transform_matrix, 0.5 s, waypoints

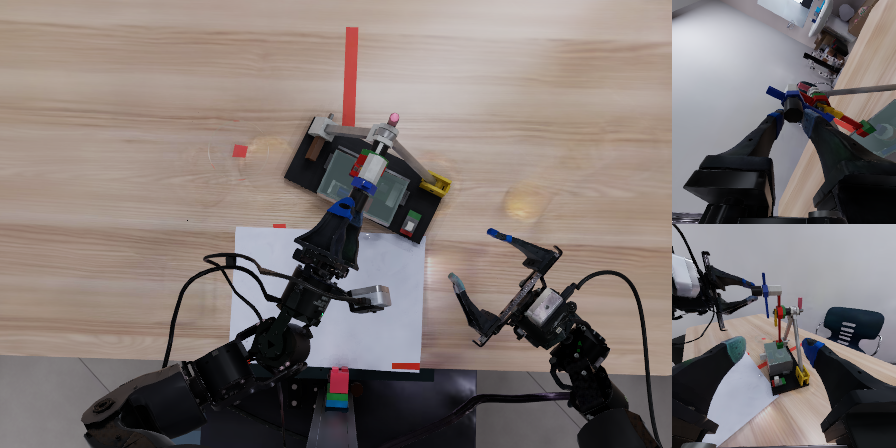R 260 -159 201, 62 77 14, 78 -63 0, 70. L 314 4 248, 91 -41 5, -10 -35 -93, 22. Camera 222 20 1209, 7 0 -100, 4 -100 0
right matrix: -0.086 0.777 0.624 0.260 -0.110 -0.630 0.769 -0.159 0.990 -0.002 0.140 0.201; gripper: 0.070
left matrix: -0.400 -0.102 0.911 0.314 -0.843 -0.351 -0.409 0.004 0.361 -0.931 0.054 0.248; gripper: 0.022

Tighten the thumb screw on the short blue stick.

left matrix: -0.303 0.271 0.914 0.315 -0.762 0.507 -0.403 0.003 -0.572 -0.819 0.053 0.248; gripper: 0.000
